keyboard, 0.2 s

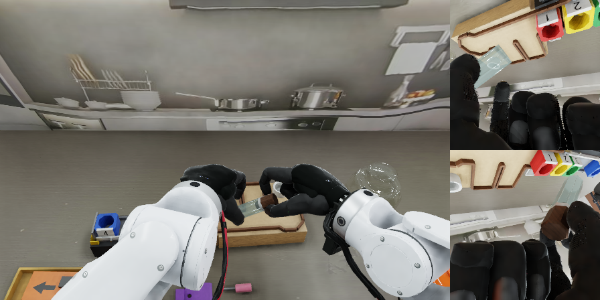R 83 463 372, -82 57 -1, 4 4 -100, 20, tips -18 -132 176, -19 -170 174, -13 -137 112, 2 -131 102, 13 -132 90. L 26 483 369, 56 83 7, -11 -1 99, 37, tips -4 128 184, -6 180 183, 2 139 117, 13 138 107, 27 128 86. Camera 682, 1 68 73, 100 -1 0

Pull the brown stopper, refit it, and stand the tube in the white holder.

R> d3 f5 w9 l4 x20 L> a11 r1 w2 k1 j4 z4
